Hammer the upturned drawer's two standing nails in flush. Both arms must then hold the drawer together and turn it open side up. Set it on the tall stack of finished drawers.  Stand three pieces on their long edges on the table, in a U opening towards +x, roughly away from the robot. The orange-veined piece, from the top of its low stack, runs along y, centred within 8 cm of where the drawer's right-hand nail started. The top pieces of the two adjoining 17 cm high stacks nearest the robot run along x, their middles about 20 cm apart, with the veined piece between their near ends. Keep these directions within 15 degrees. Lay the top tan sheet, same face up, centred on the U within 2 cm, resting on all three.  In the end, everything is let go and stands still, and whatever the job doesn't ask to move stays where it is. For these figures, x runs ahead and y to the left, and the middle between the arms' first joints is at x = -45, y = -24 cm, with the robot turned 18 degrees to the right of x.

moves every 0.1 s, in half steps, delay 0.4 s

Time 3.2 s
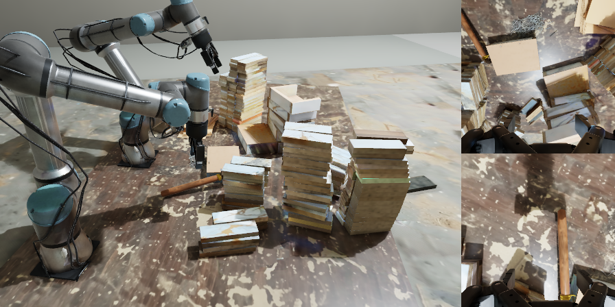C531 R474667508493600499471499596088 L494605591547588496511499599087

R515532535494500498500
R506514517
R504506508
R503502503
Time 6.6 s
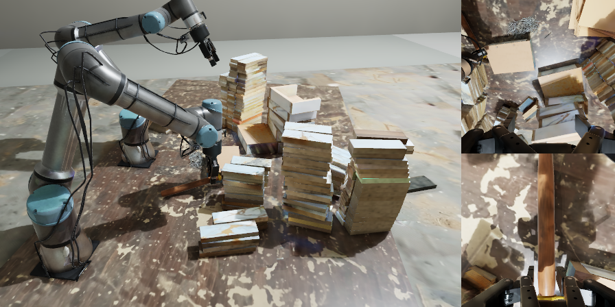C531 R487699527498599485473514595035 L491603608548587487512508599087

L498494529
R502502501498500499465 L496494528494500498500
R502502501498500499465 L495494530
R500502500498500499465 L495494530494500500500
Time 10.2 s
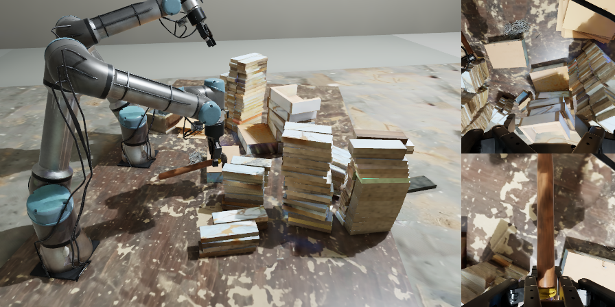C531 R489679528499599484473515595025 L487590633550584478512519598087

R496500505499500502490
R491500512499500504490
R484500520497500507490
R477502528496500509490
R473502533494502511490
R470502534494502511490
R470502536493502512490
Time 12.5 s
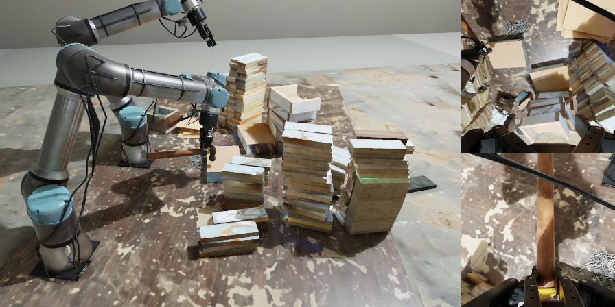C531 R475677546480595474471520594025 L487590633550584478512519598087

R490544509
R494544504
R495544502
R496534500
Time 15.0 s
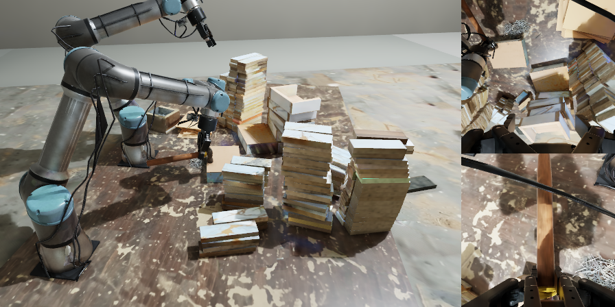C531 R472685550477593473471520594025 L487590633550584478512519598087

hold
hold
hold
R502494501
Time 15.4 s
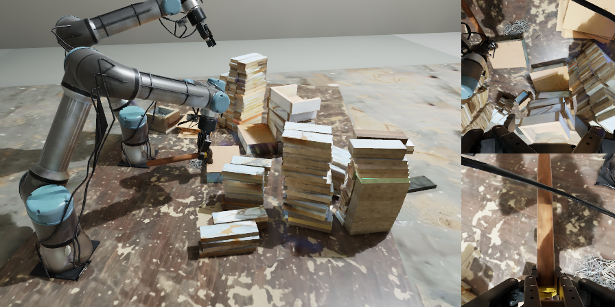C531 R472685550477593473471520594025 L487590633550584478512519598087

R500484500
R500474500
R498462499
R498458506
R498456512
R498464523
R496472533
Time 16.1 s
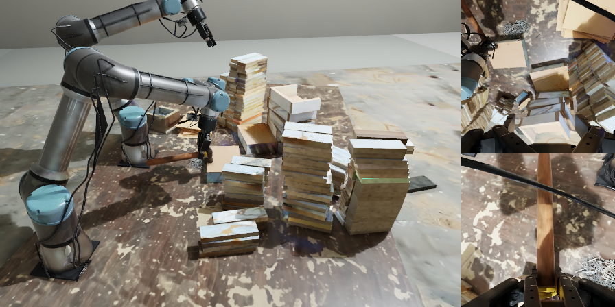C531 R472684550477594473471520594025 L487590633550584478512519598087

R496482539
R496494545
R495500547
R495502547
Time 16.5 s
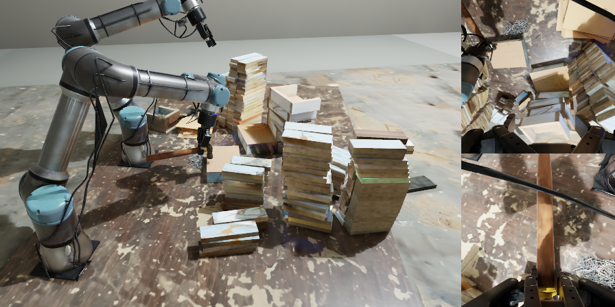C531 R473678551477594473471520594025 L487590633550584478512519598087

R495502547
R495502547
R494504549497500501490
R494504549
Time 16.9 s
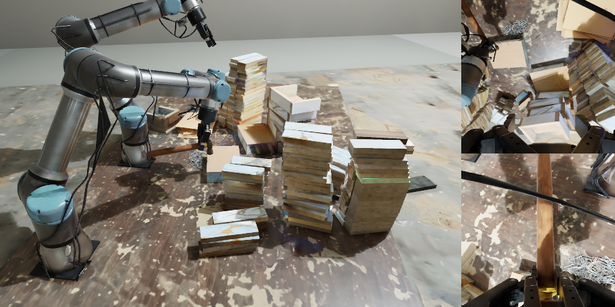C531 R472677556478594473471520594025 L487590633550584478512519598087

R494508549
R495510547
R496520539
R496530533
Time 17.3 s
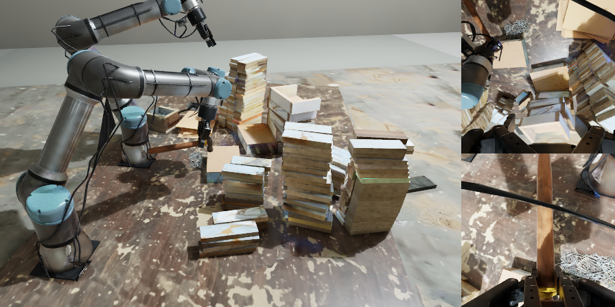C531 R472677562477594473471520594025 L487590633550584478512519598087

R497540520
R497546514
R497544507
R497544503
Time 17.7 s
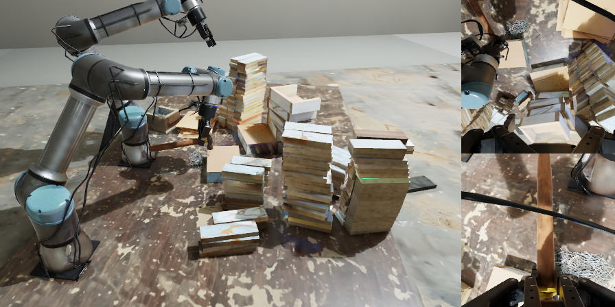C531 R472678568477593473471521594025 L487590633550584478512519598087

R496534500
R496524499
R494512498
R494502498
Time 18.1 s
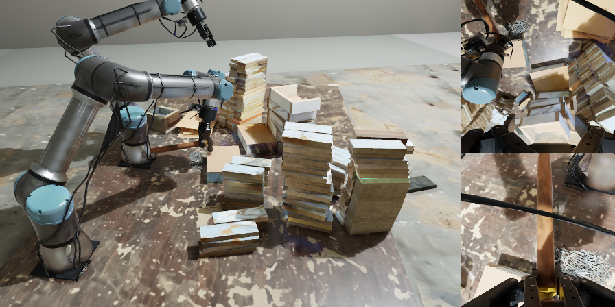C531 R472682570477593473471520594025 L487590633550584478512519598087

R494492498
R495480496
R494476498
R496472499
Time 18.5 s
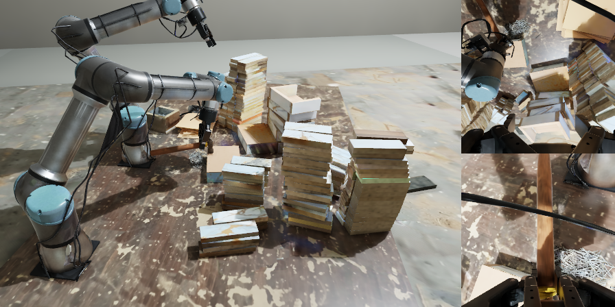C531 R472684570478594473471520594025 L487590633550584478512519598087

R498482499
R498496499
R498512499
R498526499
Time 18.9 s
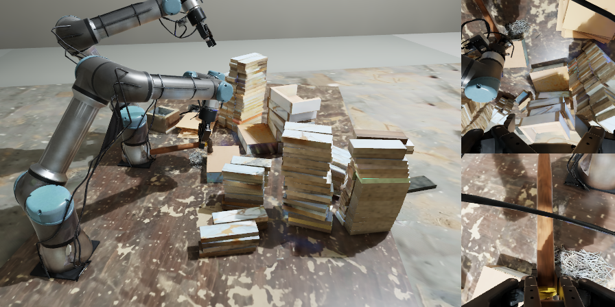C531 R472683570477593472471521593025 L487590633550584478512519598087

R498536499
R498544499
R496538499
R496538499
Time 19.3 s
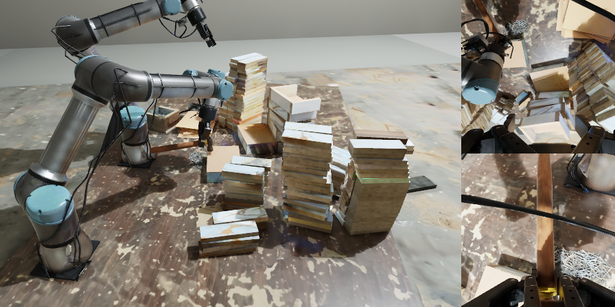C531 R472682570477593472471521593025 L487590633550584478512519598087

R495542496
R495538496
R495538496
R495538496
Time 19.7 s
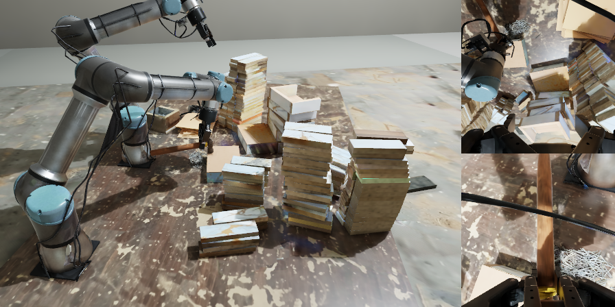C531 R472684570478594473471520594025 L487590633550584478512519598087

R495536496
R500500500500500500490
hold
R500498500
R498496499
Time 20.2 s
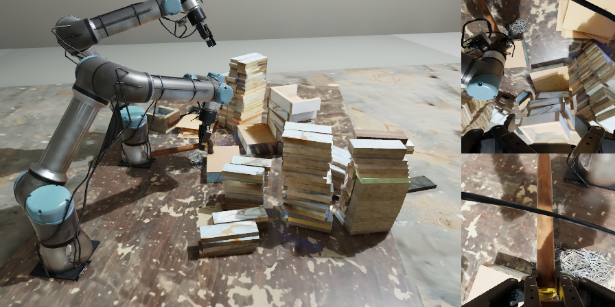C531 R472685570478594473471520594025 L487590633550584478512519598087

hold
R498490499
R498486499
R498476499
R500468500
R498462499
R498458499
R498460499
R498464499
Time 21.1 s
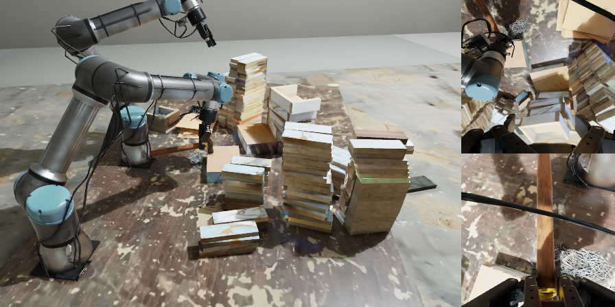C531 R472684570478594473471520594025 L487590633550584478512519598087

R498474499
R498482499
R498488499
R498492499
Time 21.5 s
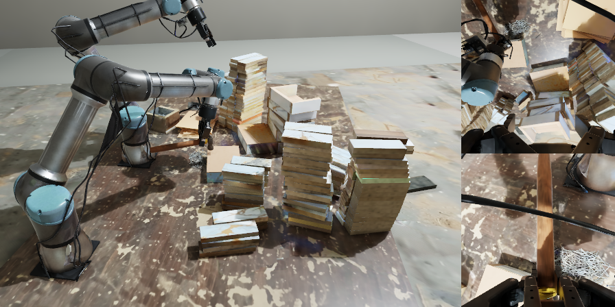C531 R472680570478594473471520594025 L487590633550584478512519598087

R500496500
hold
hold
hold
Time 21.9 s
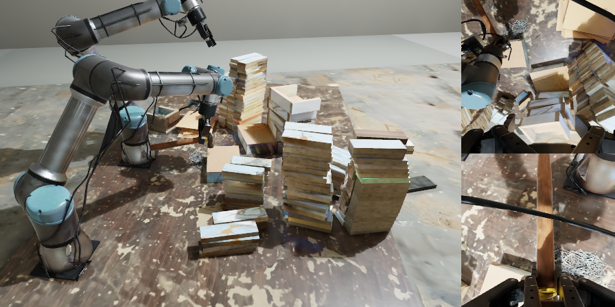C531 R472677570478594473471520594025 L487590633550584478512519598087

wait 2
R505500487
R521494455503502497490
R540486404506502496490
R557478348509504493490
R563474302511506489490
R558476272511506487490
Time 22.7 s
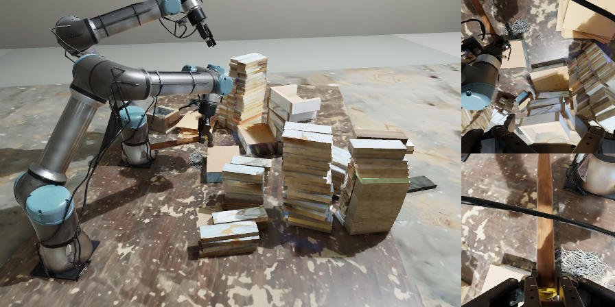C531 R472677570478594473471520594025 L487590633550584478512519598087

R543480266511506487490
R526488283509506486490
R511494329508504490490
R503498384505502493490
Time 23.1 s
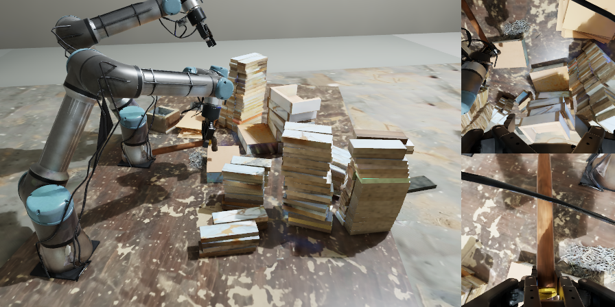C531 R478674554480595477473518595025 L487590633550584478512519598087

R500500432
R499500463
R499500480
R500500489
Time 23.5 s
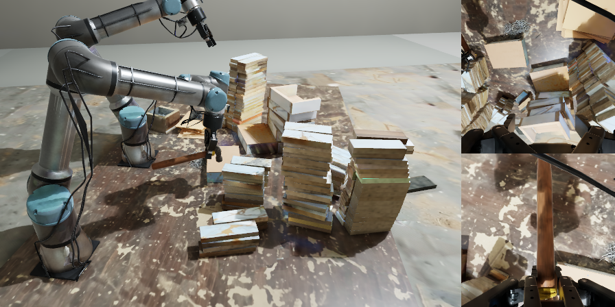C531 R482672527485597481477515596025 L487590633550584478512519598087

R500500494
hold
hold
hold
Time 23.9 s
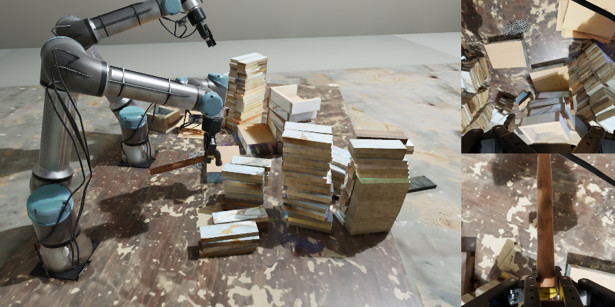C531 R482672523486597482477514596025 L487590633550584478512519598087

hold
hold
R499508502
R499516502
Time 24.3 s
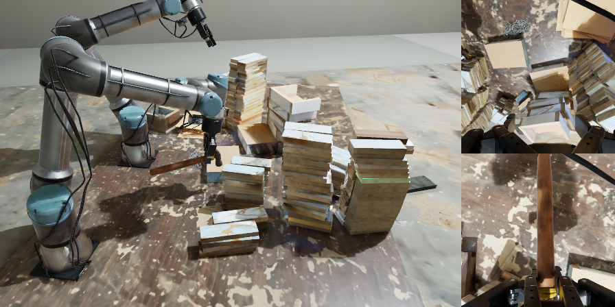C531 R482672522486597482477514596025 L487590633550584478512519598087

R499526502
R499538502
R499544502
R499548502
R499550502
R497550501
R497550501
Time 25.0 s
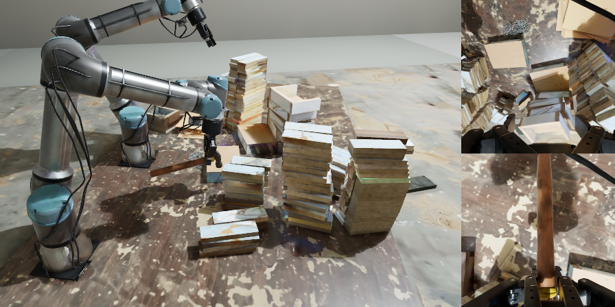C531 R482675522486597482477514596025 L487590633550584478512519598087

R497550501
R497550501
R497552501
R497552501
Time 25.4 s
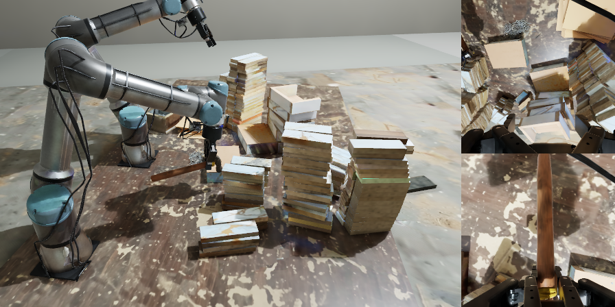C531 R482680522486597482477514596025 L487590633550584478512519598087

R497552501
R497552501
R500550500
R500550500
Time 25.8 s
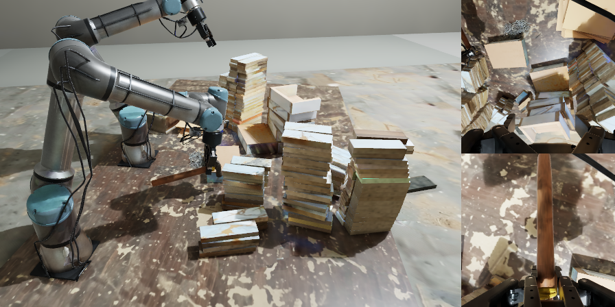C531 R482686522486597482477514596025 L487590633550584478512519598087

R500550500
R498548499
R497544501
R497536501
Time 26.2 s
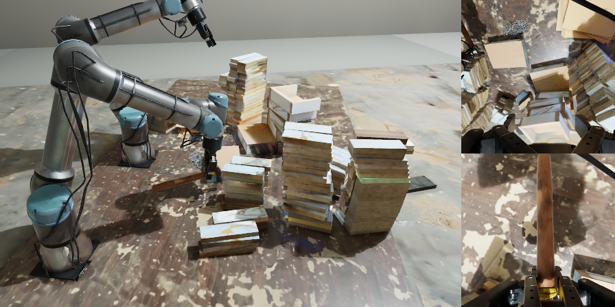C531 R482692522486597482477514596025 L487590633550584478512519598087

R497530501
R498522499
R498514499
R498510499500500500514
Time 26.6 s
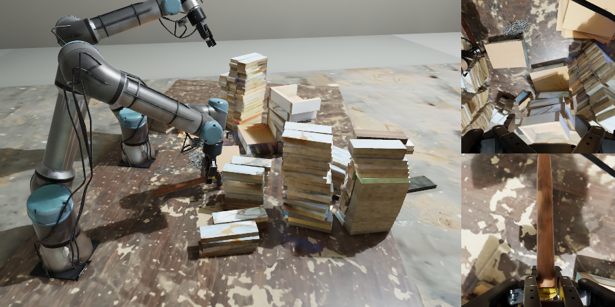C531 R482697522486597482477514596025 L487590633550584478512519598087

R499506502500500500514
R499504502500500500514
R499504502500500500514
R499496502499500502513
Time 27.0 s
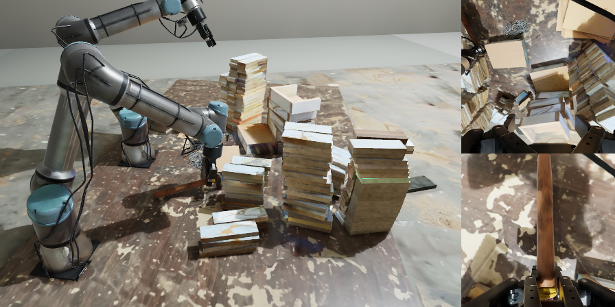C531 R482699522486597482477514596025 L487590633550584478512519598087

R501490503
R502478505
R504468506
R504460508
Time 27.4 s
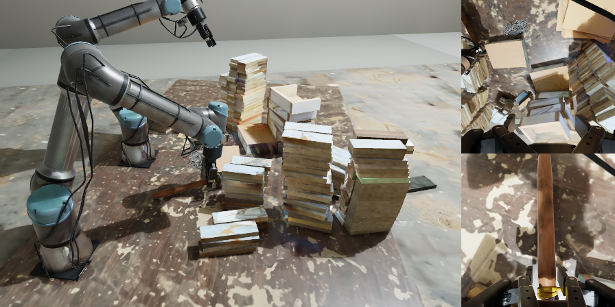C531 R482699522486597482477514596039 L487590633550584478512519598087

R505454508
R504450508501502498505
R504450506501502498505
R502450505501500498505
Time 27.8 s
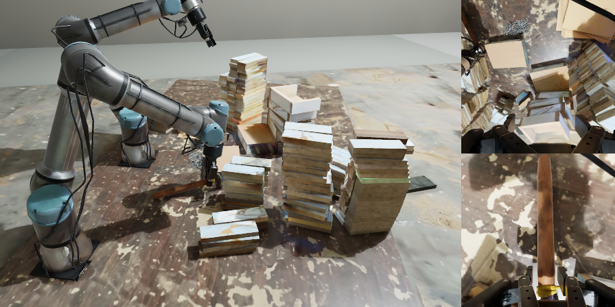C531 R483698523485597482477515596039 L487590633550584478512519598087

R503450503501500498505
R501450503
R501450503
R502452501
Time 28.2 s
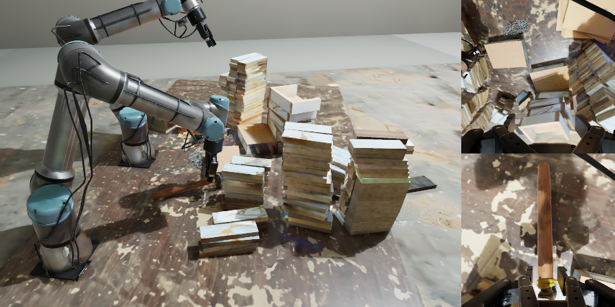C531 R483693523486597482477515596041 L487590633550584478512519598087

R502456501
R500466500
R500476500
R500484500
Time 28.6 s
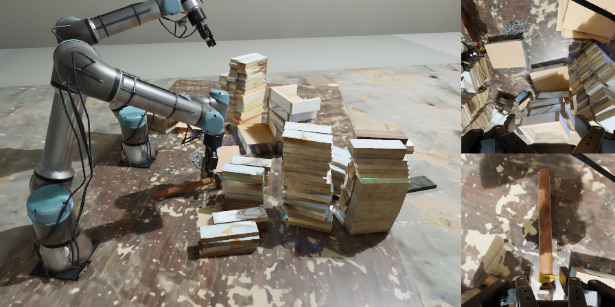C531 R483687524486597482477515596044 L487590633550584478512519598087

R500490500
R502492501
R502494501
hold
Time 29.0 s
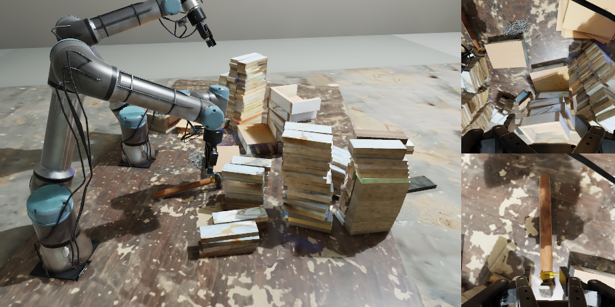C531 R483684524486597482477515596044 L487590633550584478512519598087

hold
hold
hold
hold
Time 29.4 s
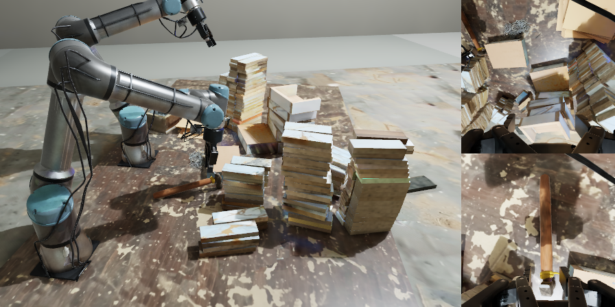C531 R483683524486597482477515596044 L487590633550584478512519598087

R499502502
R502502505506504496500
R507502511512508490500
R510500519522514482500
R516496525528520476500
R519488530537526469500
R521480536543528465500
R520468537549530461500
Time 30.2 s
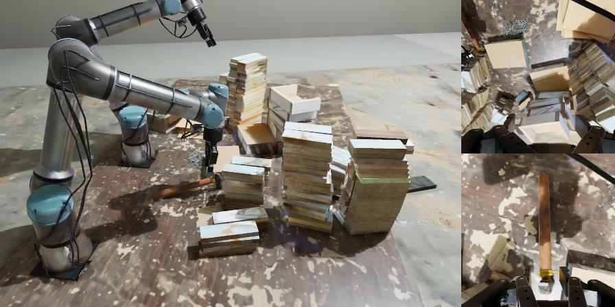C531 R484682525488598484478513597044 L487590633550584478512519598087

R518456539554530458500
R514444537557530457500
R508434535559528456500
R500426530558524458500
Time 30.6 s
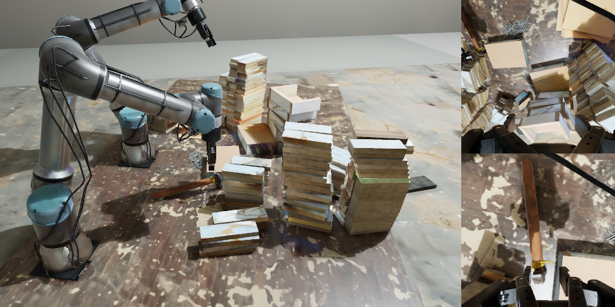C531 R486681529501600501490499599044 L487590633550584478512519598087

R491420524558522460500
R484418520555518463500
R477420515549514465500
R474426512544512469500
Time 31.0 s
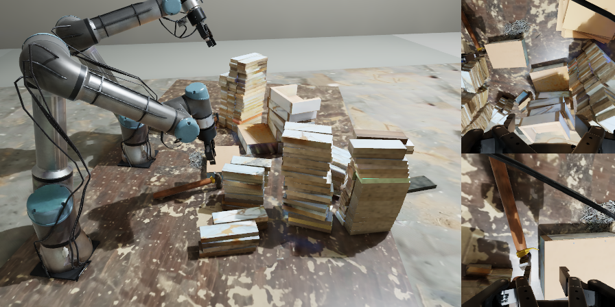C531 R488675533518596521499479598044 L487590633550584478512519598087

R474438507535508475500
R479454505526506482500
R485470501517504489500
R491484501510502495500
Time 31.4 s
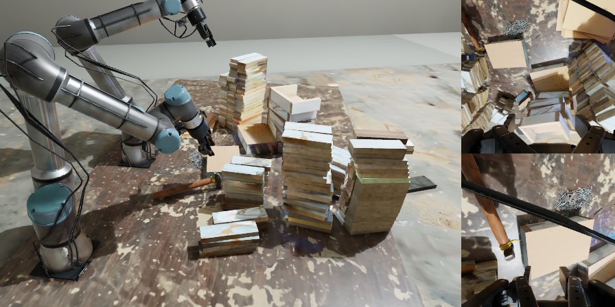C531 R487666536535585539501458591044 L487590633550584478512519598087

R496492500
hold
hold
hold
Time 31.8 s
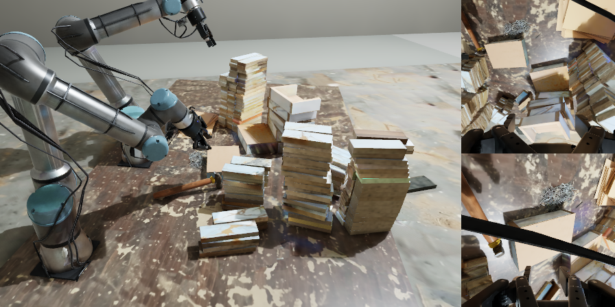C531 R484659536543576548499447585044 L487590633550584478512519598087

R500500500501500498500
R504496501503500497500
R509488505509502493500
R514478507517502489500
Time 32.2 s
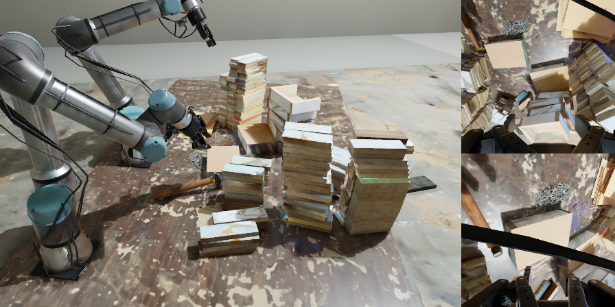C531 R484659537544575549499445584044 L487590633550584478512519598087

R519466511523504483500
R520456514529504479500
R519444513535504475500
R514434514540502472500
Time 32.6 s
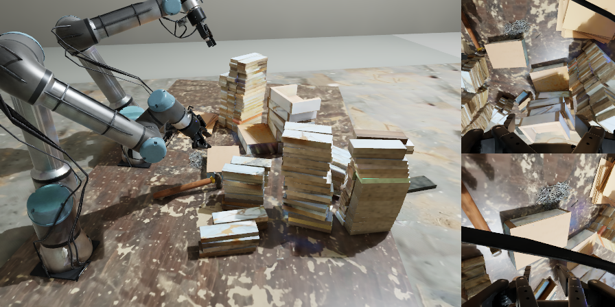C531 R484658537545574550499444583044 L487590633550584478512519598087

R507426511542500469500
R495418507545498466500
R484414503544496463500
R471412498544494463500
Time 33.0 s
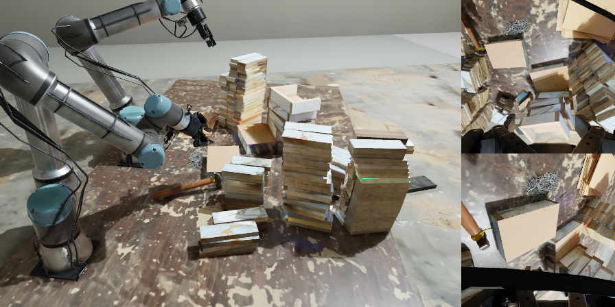C531 R487653538552563558495435576044 L487590633550584478512519598087

R459412495542492462500
R447416493539490463500
R439420492535488464500
R431428489530488464500
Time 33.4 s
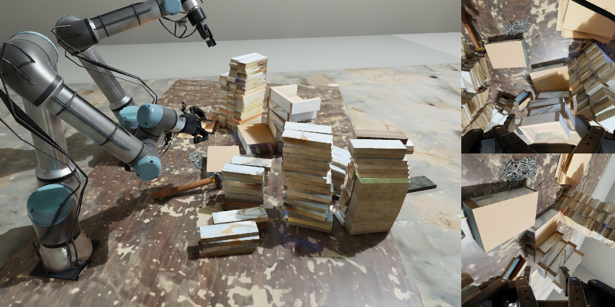C531 R487643539559544568485423562044 L487590633550584478512519598087

R429438490527488467500
R431448491522488470500
R435458491518488475500
R445468492514490480500
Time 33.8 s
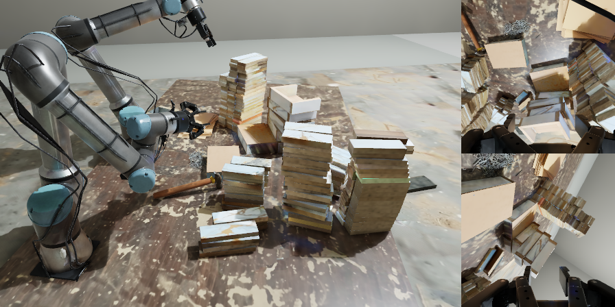C531 R480631539561519576468417546044 L487590633550584478512519598087

R459478495510492485500
R474486497506496489500
R485494499504498495500
R494498500
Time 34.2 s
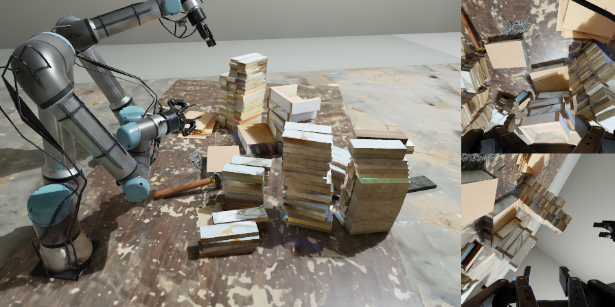C531 R473625538559506580457418538044 L487590633550584478512519598087

hold
hold
hold
hold
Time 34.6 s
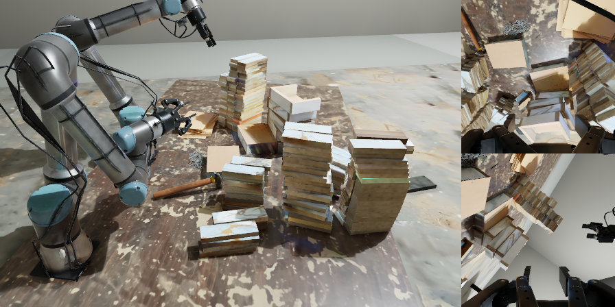C531 R469623537558500582452419534044 L487590633550584478512519598087

L508506495499500502500
L534528483494502511500
L572560461486504525500
L618600431479506544500
L656644392475506561500
L632624404480506552500
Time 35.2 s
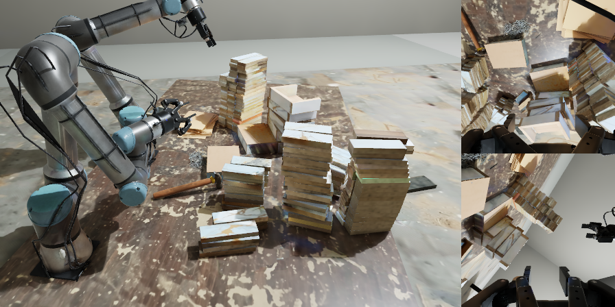C531 R468623537558500582452419534044 L487590633549584478512519597087

L645660369482506566500
L650694328488508579500
L619662352491506565500
L618700309499508577500
